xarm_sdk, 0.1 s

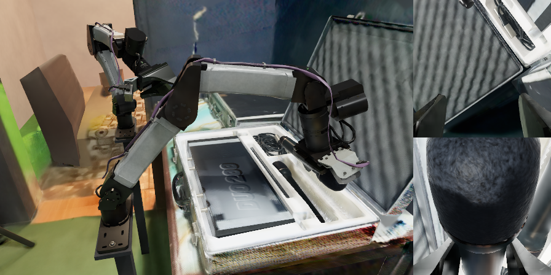R 513 -320 132, 38 2 -93, -92 -13 -37, 36. L 196 25 244, 54 -68 -50, -7 55 -83, 58. Camera 123 -841 529, 18 86 -47, 98 -20 0
right.set_servo_cartesian([513.5, -319.6, 132.0, -158.0, -1.8, -82.9])
right.set_gripper_position(348)
left.set_servo_cartesian([195.5, 24.9, 243.9, -121.1, 14.5, -149.8])
left.set_gripper_position(563)

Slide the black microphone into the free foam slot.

right.set_servo_cartesian([520.2, -335.0, 121.7, -159.6, -2.1, -87.5])
right.set_gripper_position(172)
left.set_servo_cartesian([195.7, 24.6, 244.0, -121.1, 14.5, -149.8])
left.set_gripper_position(565)
